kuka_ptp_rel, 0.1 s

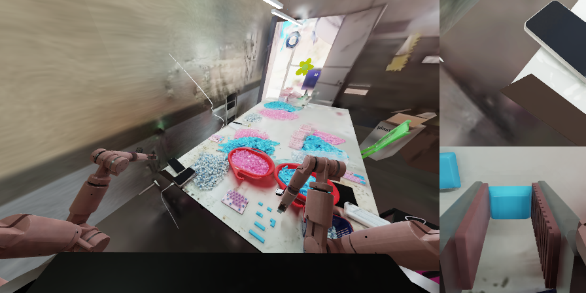R joints -76 110 115 -124 -19 128 -70, 369 -308 68, 1 0 -100, 77 -64 1, 22. L joints -104 -88 96 -120 6 87 -23, 628 446 180, 73 2 -69, 2 -100 0, 81. Torso joints 108. Base. Camera 57 2 704, 80 1 -61, 1 -100 0

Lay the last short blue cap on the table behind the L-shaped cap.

R: PTP_REL {A1 -1.43, A2 0.03, A3 -0.11, A4 1.28, A5 0.83, A6 -2.38, A7 0.01}
R: GRIP(18.0)
